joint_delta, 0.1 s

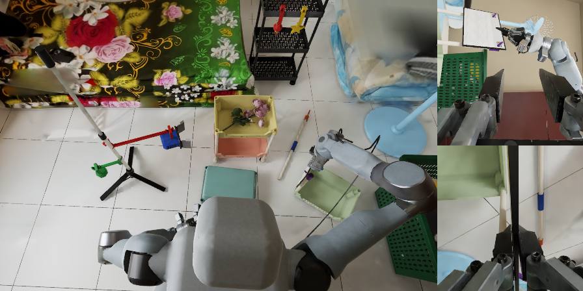R joints -119 -42 50 93 -16 12 -37, 531 -427 345, 30 -18 -94, 50 87 -1, 5. L joints 53 -53 51 -65 -122 8 76, 287 9 252, 50 -80 32, 0 37 93, 35. Camera -48 40 1535, 45 1 -89, 6 -100 2

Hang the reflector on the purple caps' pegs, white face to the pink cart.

R496502499500497497504495 L500500500500500500500501
